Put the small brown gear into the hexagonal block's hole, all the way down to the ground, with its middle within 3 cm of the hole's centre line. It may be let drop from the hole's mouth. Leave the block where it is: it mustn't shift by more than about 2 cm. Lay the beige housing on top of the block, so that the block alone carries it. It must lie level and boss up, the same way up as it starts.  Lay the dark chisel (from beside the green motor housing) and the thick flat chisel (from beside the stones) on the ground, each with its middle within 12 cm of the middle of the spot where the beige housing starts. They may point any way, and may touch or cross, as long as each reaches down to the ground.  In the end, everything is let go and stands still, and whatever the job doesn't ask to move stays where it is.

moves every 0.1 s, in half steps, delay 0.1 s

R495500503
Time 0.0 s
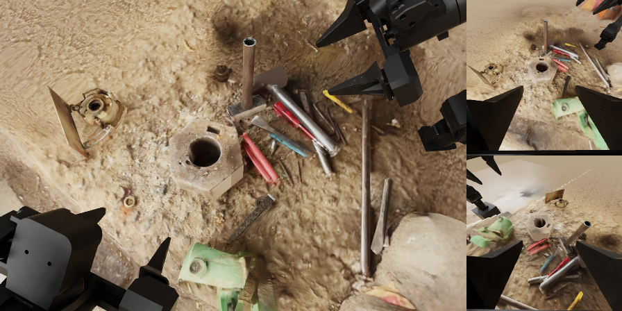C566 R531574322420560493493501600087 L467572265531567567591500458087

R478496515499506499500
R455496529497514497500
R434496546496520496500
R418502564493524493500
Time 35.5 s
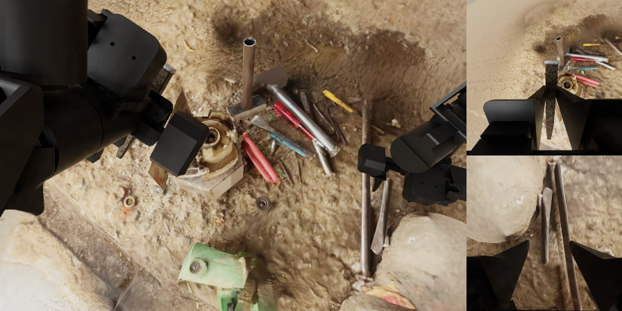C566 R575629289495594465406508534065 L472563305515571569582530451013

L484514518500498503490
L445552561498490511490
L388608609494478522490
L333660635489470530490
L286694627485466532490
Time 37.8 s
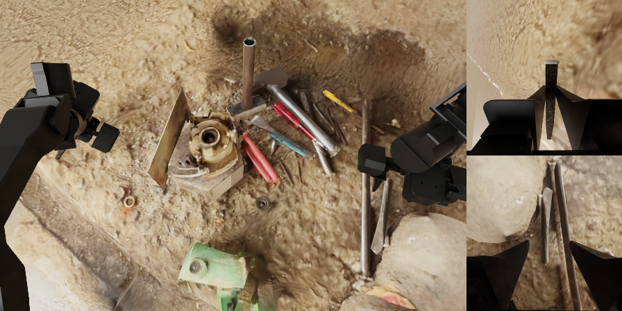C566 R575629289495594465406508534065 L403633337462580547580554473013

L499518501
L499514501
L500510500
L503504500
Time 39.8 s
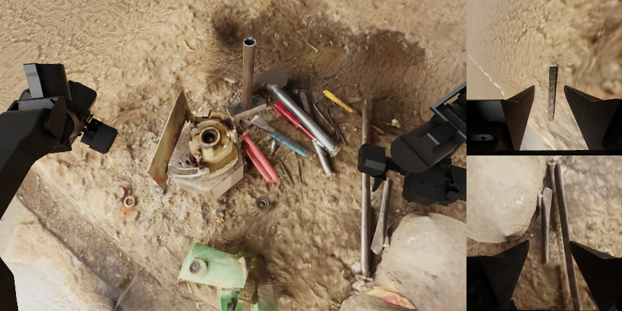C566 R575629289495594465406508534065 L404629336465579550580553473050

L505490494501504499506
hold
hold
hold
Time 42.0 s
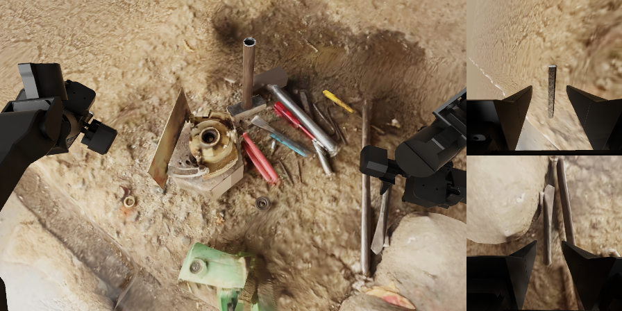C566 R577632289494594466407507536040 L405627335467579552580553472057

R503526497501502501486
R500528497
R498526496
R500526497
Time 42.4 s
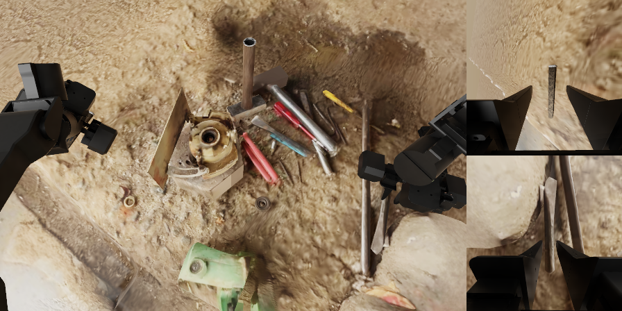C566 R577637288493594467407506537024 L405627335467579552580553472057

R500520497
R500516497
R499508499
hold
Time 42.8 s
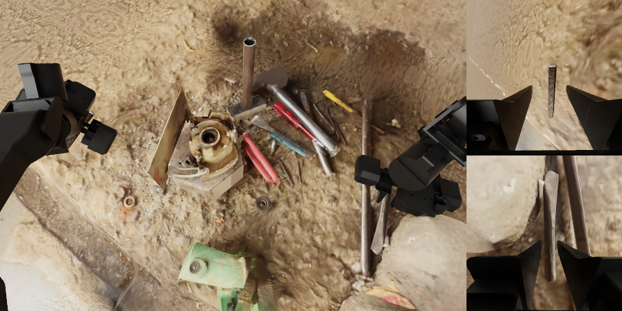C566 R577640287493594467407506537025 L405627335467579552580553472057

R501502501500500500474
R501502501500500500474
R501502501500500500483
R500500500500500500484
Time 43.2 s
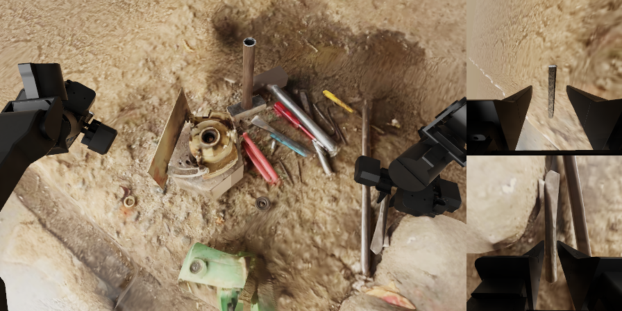C566 R577640287493594466407506537016 L405627335467579552580553472057

R501502501500500500484
R500490500
R501478501501500499490
R499470499501498499490
R496468496501498499490
R496470496503498497490
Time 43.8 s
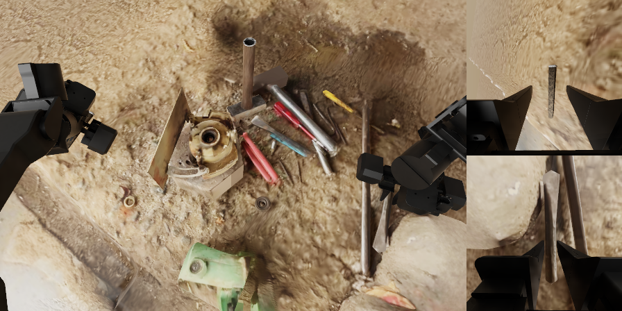C566 R578637288495595468407507537016 L405627335467579552580553472057

R494468497
R491470498501498499490
R489472498501498496490
R491482498
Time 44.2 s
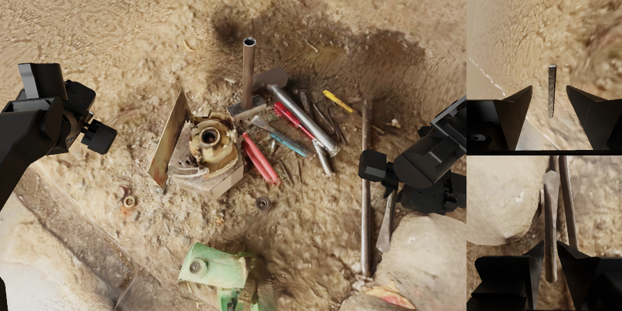C566 R577632288497595470407508536016 L405627335467579552580553472057

R497492497
hold
R498498496
R497498497
R497498497
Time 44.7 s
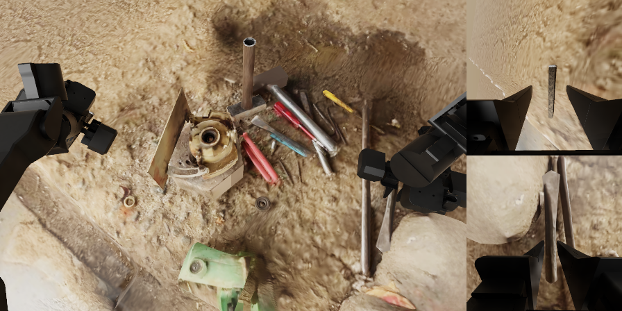C566 R576631288498595470407509535016 L405627335467579552580553472057

hold
R500496497
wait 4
R494496500501502501490
R481486497499506501490
R464472495499512501490
R444458493499518501490
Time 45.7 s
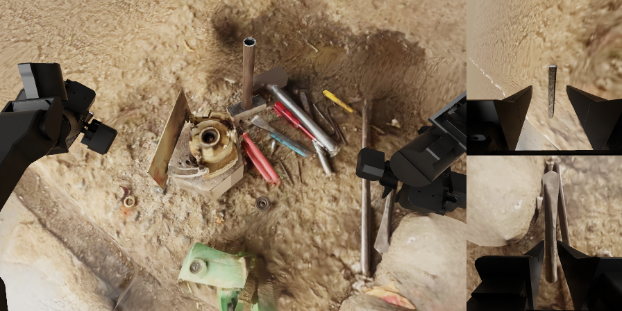C566 R573628287497595470408509538016 L405627335467579552580553472057

R430448497500522503490
R419440500500526503490
R412434505500528503490
R407432511499530501490
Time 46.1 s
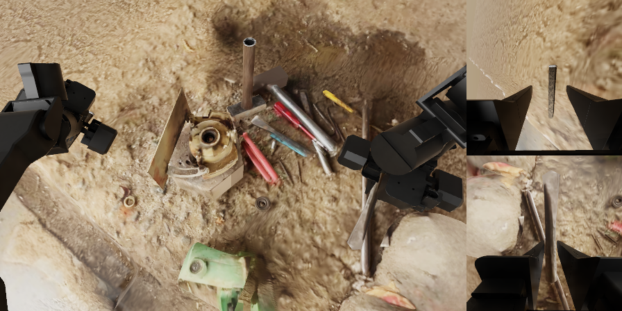C566 R559618287490595470415507552016 L405627335467579552580553472057

R407432516497530503490
R411436522499530504490
R418442528500530503490
R427448531499528501490
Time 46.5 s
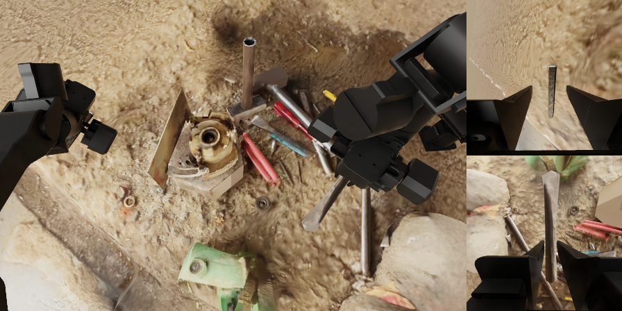C566 R542604290482594472427506568016 L405627335467579552580553472057

R438454530499524501490
R448464528500520503490
R463474523500516503490
R478486512499510501490
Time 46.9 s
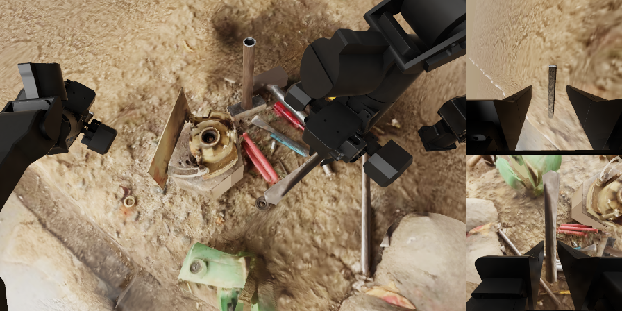C566 R530596296476594475439505579016 L405627335467579552580553472057

R493494505
hold
hold
hold
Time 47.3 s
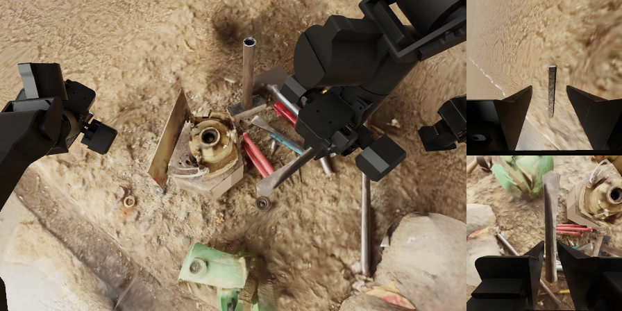C566 R529595297475594476442506581016 L405627335467579552580553472057

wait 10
L539466505507504495500
L631386510522518479500
L735294493533536460500
L671346490525528469500
L676340454522532466500
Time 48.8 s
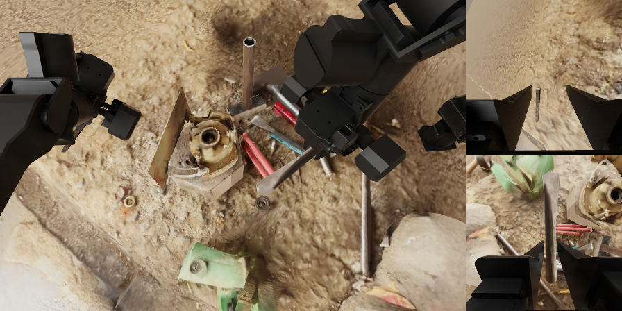C566 R529595297475594476442506581016 L434601335488574567584544467057

L686328419519534461500
L675342416516534464500
L578422458509516481500
L503496494
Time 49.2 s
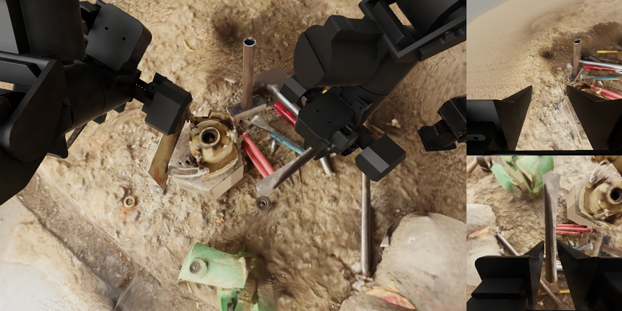C566 R529595297475594476442506581016 L465570322518564575584529455057

L496506502
hold
hold
hold
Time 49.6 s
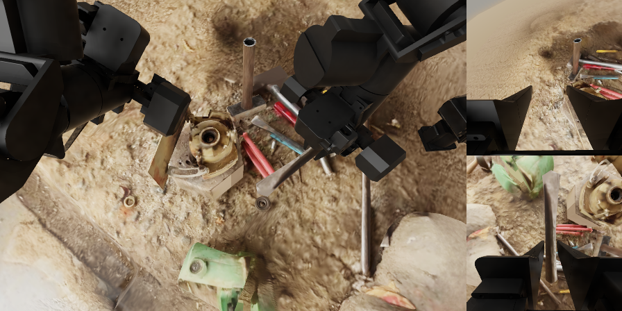C566 R529595297475594476442506581016 L464571322518564574584529455057

hold
L536508484497508497500
L619528440486528485500
L705548377473550473500
L739558325463562467500
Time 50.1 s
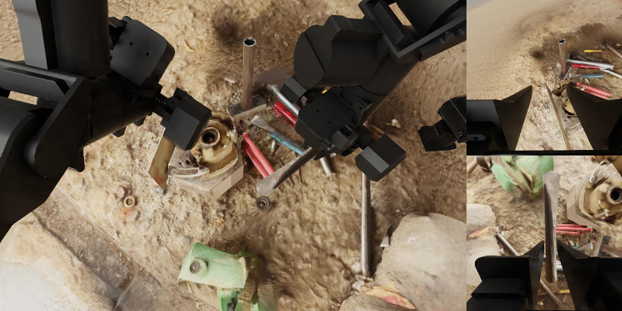C566 R529595297475594476442506581016 L479575314530567567580521443057

L705552314463556472500
L627534362472538483500
L551512438488516492500
L505500488
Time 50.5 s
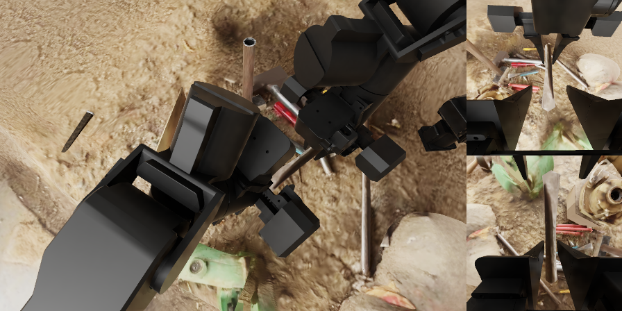C566 R529595297475594476442506581016 L514583284560571537559493419057

L497496500
hold
hold
hold
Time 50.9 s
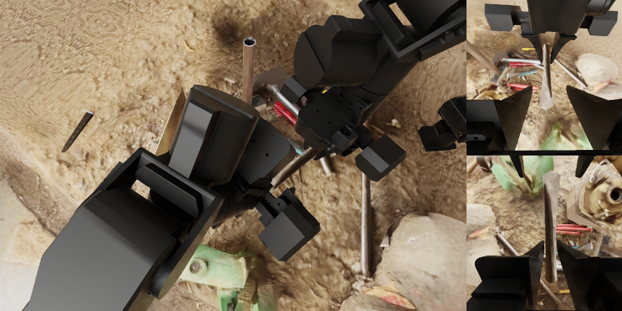C566 R529595297475594476442506581016 L514583284560571538559493419057

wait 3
L501508501503500500500
L500516503507500501500
L501518501507500501500
L503514503507500501500
L506512505506502500500
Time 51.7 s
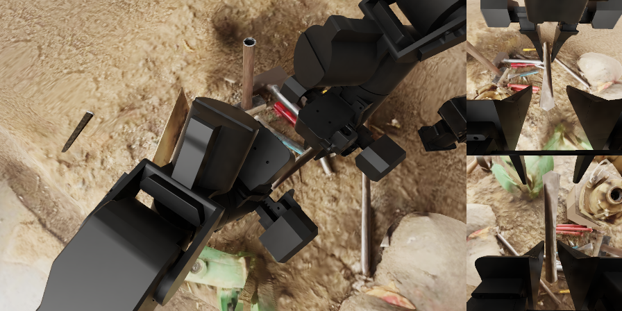C566 R529595297475594476442506581016 L514585284560569540559497419057

L506512505506502500500
L504510504
L504510504
L506508505
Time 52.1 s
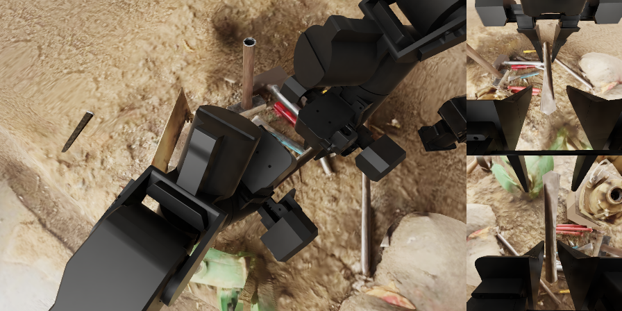C566 R529595297475594476442506581016 L515587285560568542558499418057

L507508504
L507508504
L506508505501500501500
L503506505
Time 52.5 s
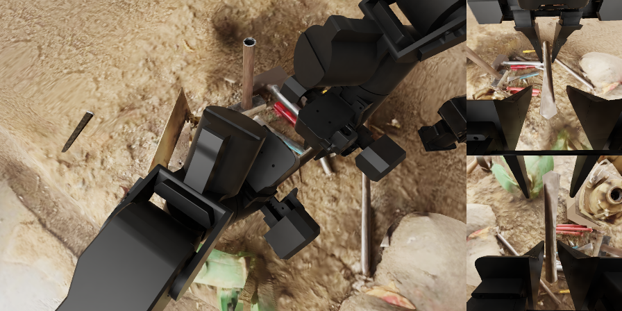C566 R529595297475594476442506581016 L516588285560568542558499418057

L503506503
L504506504
L506506505
L504510504
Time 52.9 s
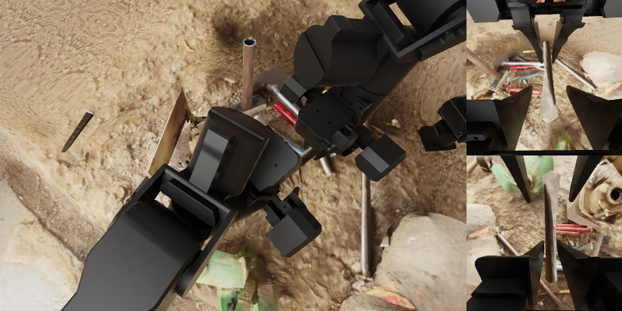C566 R529595297475594476442506581016 L517589286560568542558500418057

L504506504
L506506503
L507508504
L504508504
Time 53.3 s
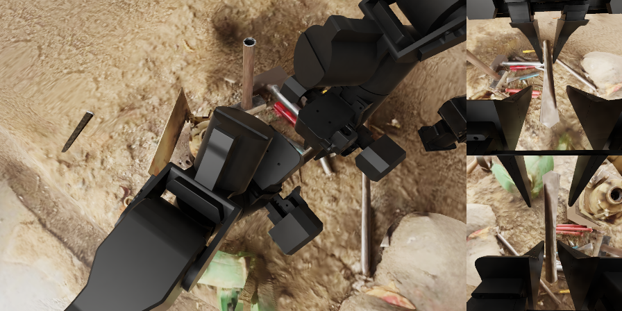C566 R529595297475594476442506581016 L518590287560568542557500418057

L503504503
hold
L500500500500500500460
L500502500500500500460
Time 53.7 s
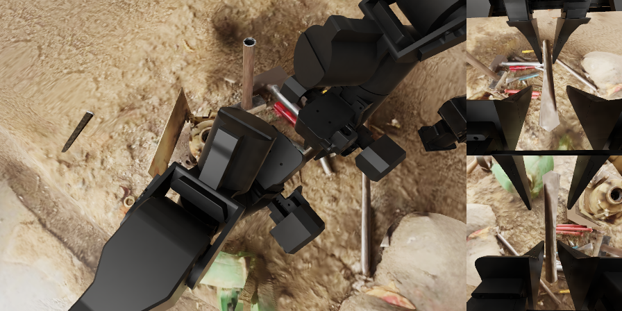C566 R529595297475594476442506581016 L518591287560568542557500418049

L500502500500500500460
L501500499500500500479
L501500499500500500480
L503502500500500500480
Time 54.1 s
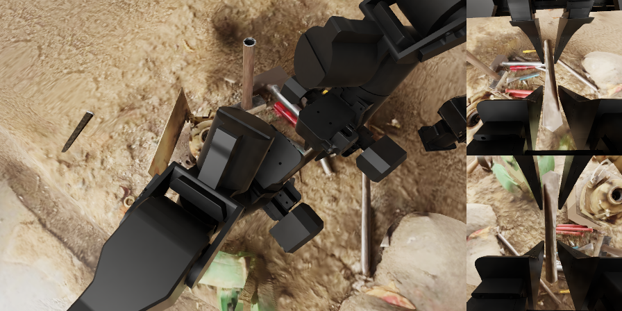C566 R529595297475594475441506581016 L518591287560568543558500418021

L500500500500500500480
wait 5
R500502500500500500529
R500500500500500500529
R500500500500500500525
L497496503
L497496503
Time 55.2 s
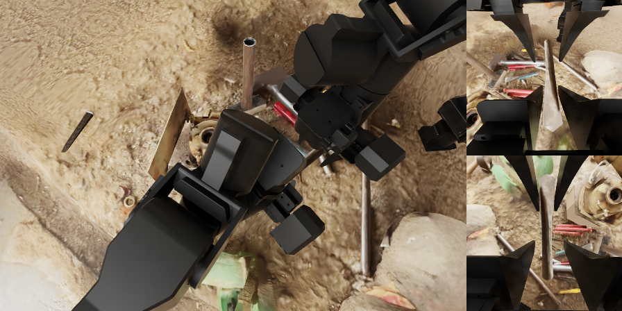C566 R528595297475594475442506581045 L519592287560569542557500418021

hold
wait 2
R506494505496500504500
R513486509493500510500
R516482512492500512500
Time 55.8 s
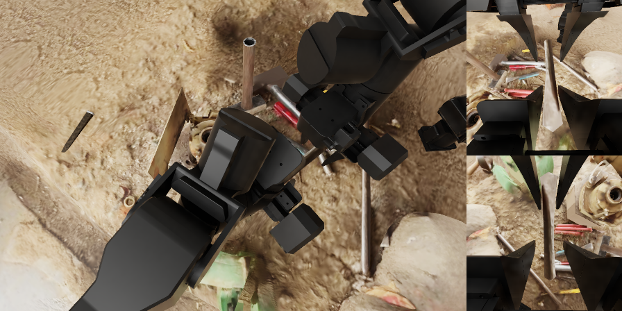C566 R529594298473593474442506581045 L518592287560568542558500418021

R518484513492500512500
R518484513489498512500
R518484513489498512500
R518484513489500512500
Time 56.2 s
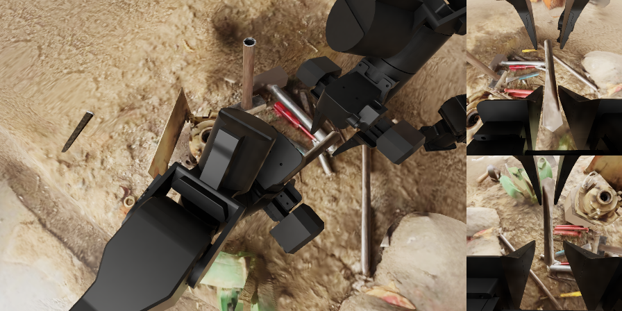C566 R533591301465588468441506581045 L518592287560568542558500418021

R518484513492500512500
R516484512492500512500
R515484511492500512500
R510492507495500506500
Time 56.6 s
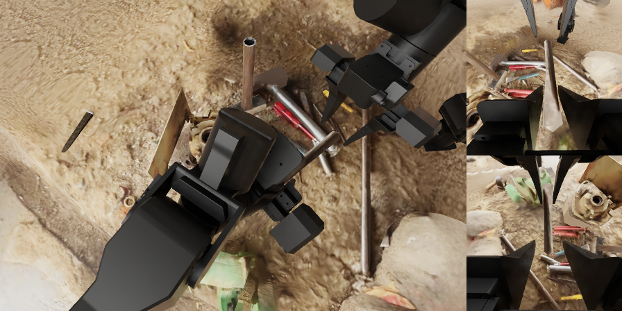C566 R536588303458583463441505580045 L518592287560568542558500418021

R503498503
hold
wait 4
L479504508497490500490
L437508519489470501490
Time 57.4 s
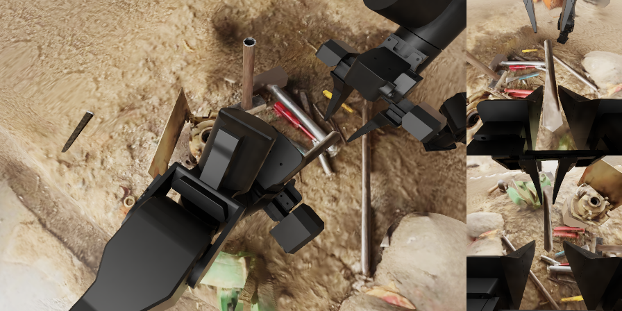C566 R537587304456582462441506580045 L518592287560568542558500418021

L423510522486464501490
L454504515493478502490
L490502502
L504500498
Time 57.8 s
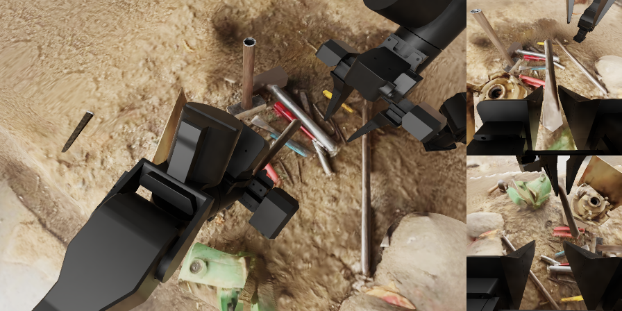C566 R537587304456582462441506580045 L507592291551571548572496430021

hold
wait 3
L481496521501492499490
L427482575507474498490
L354464635514450496490
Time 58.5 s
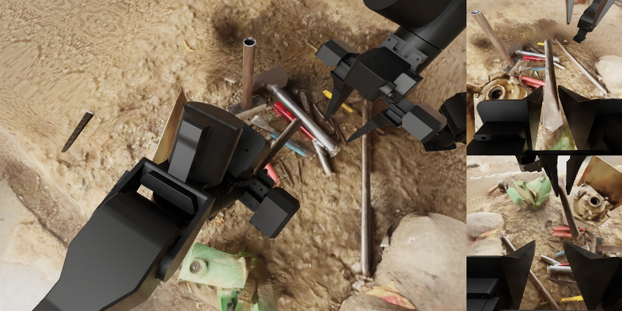C566 R537587304456582462441506580045 L505592294550570550573496432021

L291452664519434493490
L263450650521430495490
L281458612518438498490
L352470563513460498490
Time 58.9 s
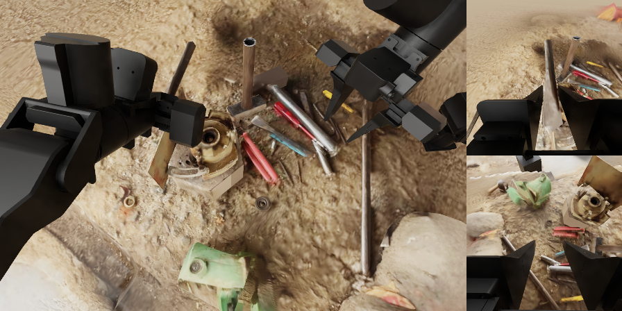C566 R537587304457582462441506580045 L463583323523561575595501470021

L439486523504484498490
L490498505
L506500500
hold
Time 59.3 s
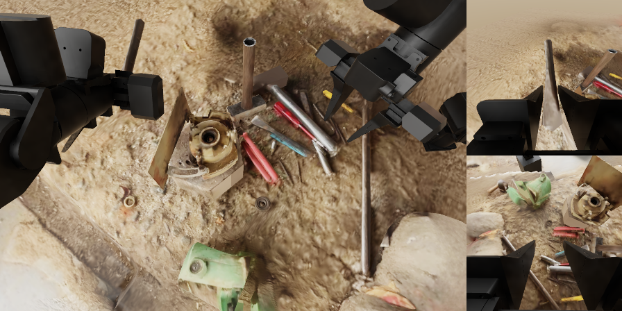C566 R537587304457582462441506580045 L450581328514559580598501481021

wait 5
L482528511497494500490
L432596533492482500490
L373676542484470499490
L336722530482462500490
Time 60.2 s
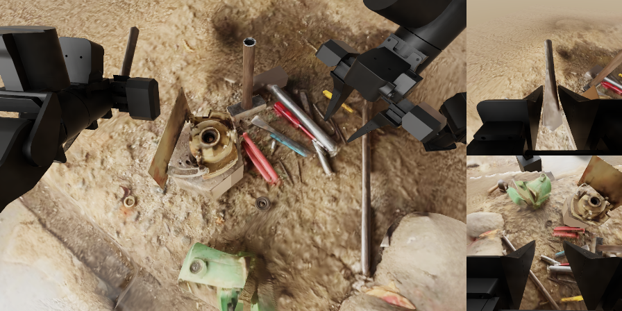C566 R537587304457582462441506580045 L442592332509561579599500488021

L349710504482464500490
L398640491489474498490
L460556494496490499490
L494506500
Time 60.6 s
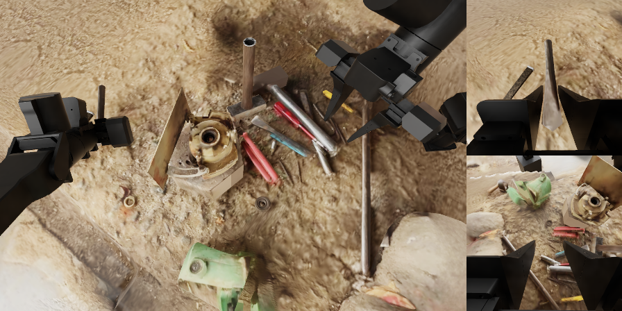C566 R537587304457582462441506580045 L415628332492570571599500511021

L503494503
hold
hold
hold
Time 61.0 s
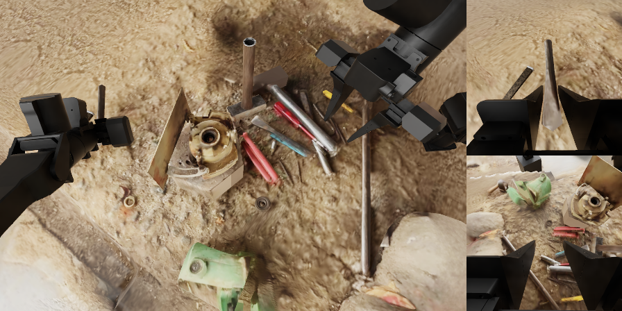C566 R537587304457582462441506580045 L416628333493569572599500511021

hold
L496512499
L497518497503500500490
L497526497
L499526499
L499522501
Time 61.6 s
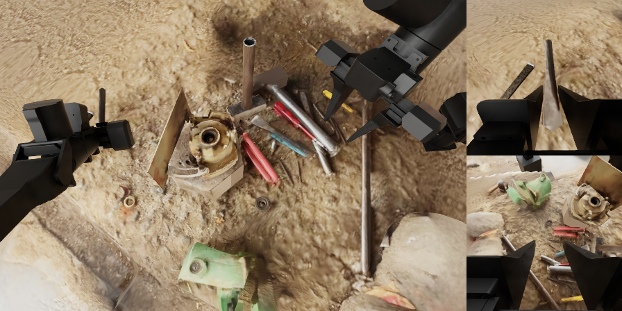C566 R537587304457582462441506580045 L415631332492568573599500511021

L500524500
L500518500
L500514500
L500508500
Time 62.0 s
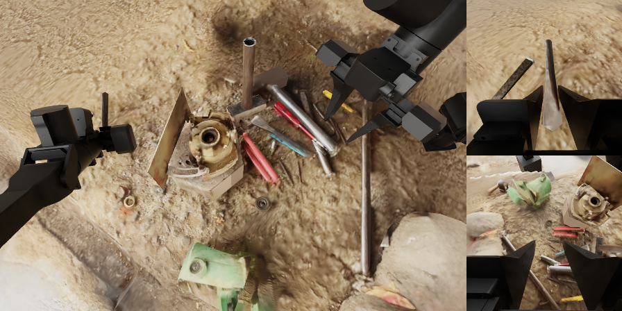C566 R537587304457582462441506580045 L415635332492568573599500511021

hold
L500500500501500501515
L500500500501500501515
L500500500500500500514
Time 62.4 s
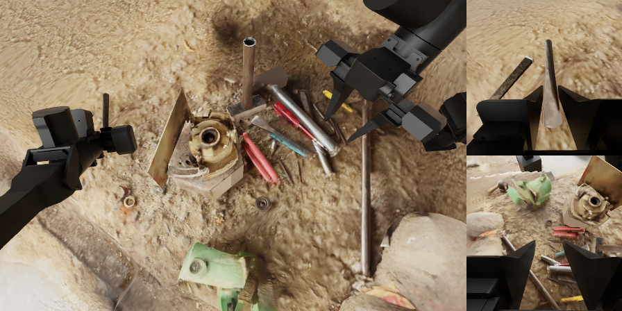C566 R537587304457582462441506580045 L415635332492568573599500511029

hold
hold
L500504497
L501504499
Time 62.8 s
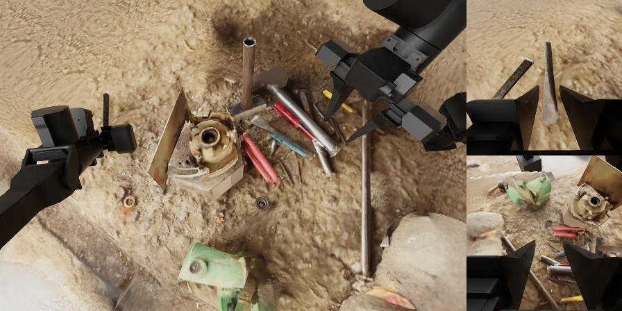C566 R537587304457582462441506580045 L415635332492568573599500511033

hold
L500492497
L500480494
L501474493
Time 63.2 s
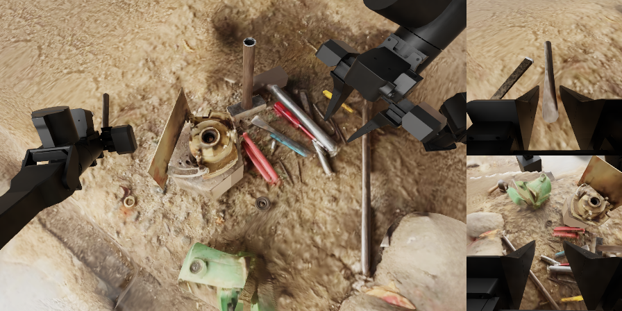C566 R537587304457582462441506580045 L415635332492568573599500511033

L502476491
L502476491
L500474492
L501474493
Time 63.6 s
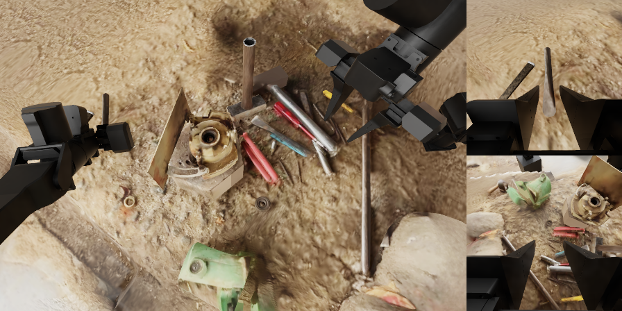C566 R537587304457582462441506580045 L415629331492568573599500511033

L501476493
L501476493
L502474491
L502476491
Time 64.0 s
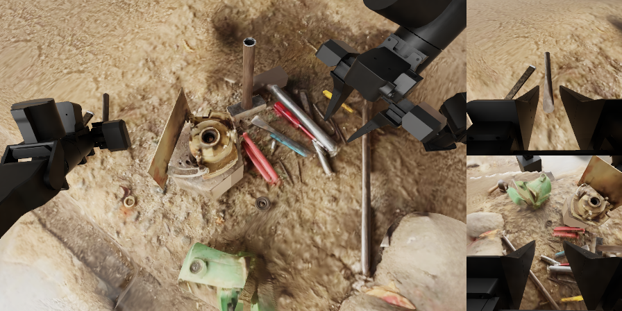C566 R537587304457582462441506580045 L415625329492568573599500511033

L501476493
L501486496
L501494499
L500498500
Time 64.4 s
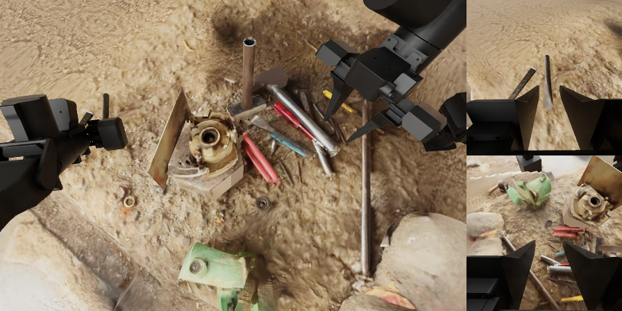C566 R537587304457582462441506580045 L415621328492568573599500511033

hold
hold
hold
hold
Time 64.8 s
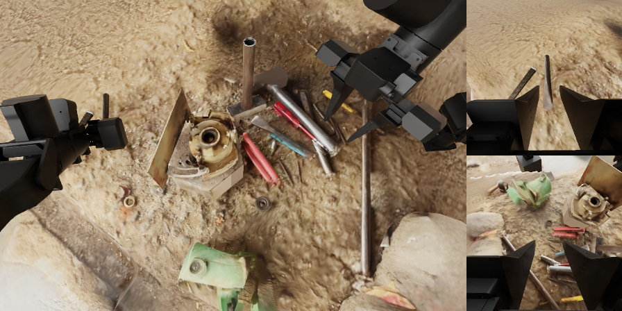C566 R537587304457582462441506580045 L415621328492568573599500511033

hold
hold
hold
hold
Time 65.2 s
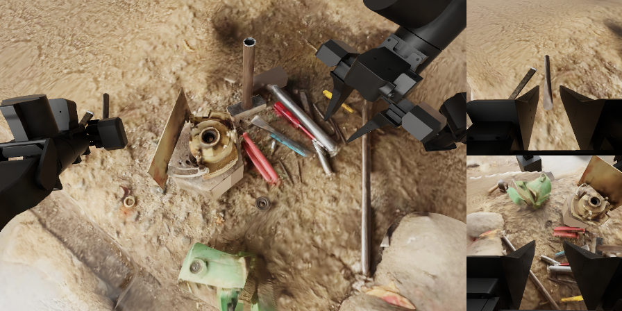C566 R537587304457582462441506580045 L415621328492568573599500511033

hold
hold
hold
